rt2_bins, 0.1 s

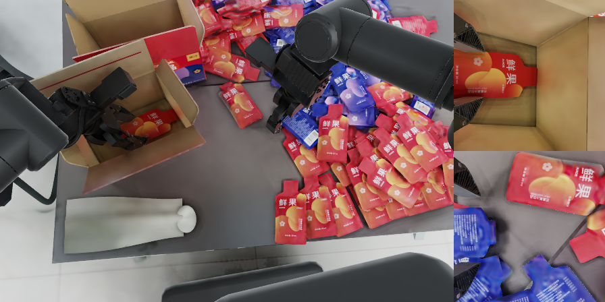R 478 -146 15, 4 -6 -100, 59 -81 7, 85. L 479 217 33, 17 -39 -91, -91 -42 1, 62. Camera 150 49 833, 30 -4 -95, -13 -99 0

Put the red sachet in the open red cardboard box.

0 128 128 128 128 128 128 62 128 128 128 128 128 128 129
